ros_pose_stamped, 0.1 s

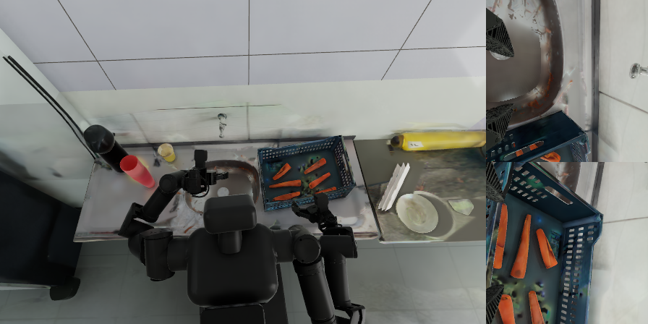R 264 -332 202, 77 22 -60, 27 -96 -1, 95. L 406 50 227, 49 -35 -80, -25 -93 26, 61. Camera -123 -39 1359, 46 -2 -89, -8 -100 -1
right_pose: {position: {x: 0.2641, y: -0.3323, z: 0.2024}, orientation: {x: -0.887, y: -0.117, z: -0.443, w: 0.066}}
right_gripper: {position: 0.0946}
left_pose: {position: {x: 0.4057, y: 0.0501, z: 0.2267}, orientation: {x: 0.944, y: -0.083, z: 0.276, w: 0.162}}
left_gripper: {position: 0.0610}

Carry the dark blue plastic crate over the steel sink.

left_pose: {position: {x: 0.3923, y: -0.0100, z: 0.2210}, orientation: {x: 0.953, y: -0.069, z: 0.256, w: 0.147}}
left_gripper: {position: 0.0598}
